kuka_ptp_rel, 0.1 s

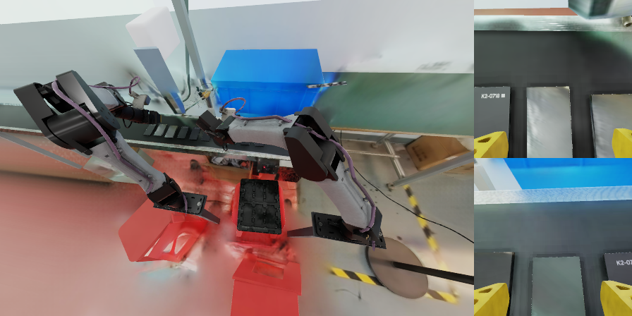R joints 65 139 113 -32 45 51, 347 155 71, 80 4 -60, 2 -100 -4, 56. L joints 44 104 72 -27 22 35, 358 567 95, 60 5 -80, 5 -100 -3, 63. Camera -81 11 546, 49 16 -86, 17 -98 -8

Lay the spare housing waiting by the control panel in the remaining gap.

R: PTP_REL {A1 -0.14, A2 -2.00, A3 -2.14, A4 0.37, A5 -0.87, A6 -1.23}
R: GRIP(56.7)
L: PTP_REL {A1 -1.03, A2 -2.30, A3 -0.19, A4 -2.20, A5 -0.48, A6 -0.81}
L: GRIP(72.2)
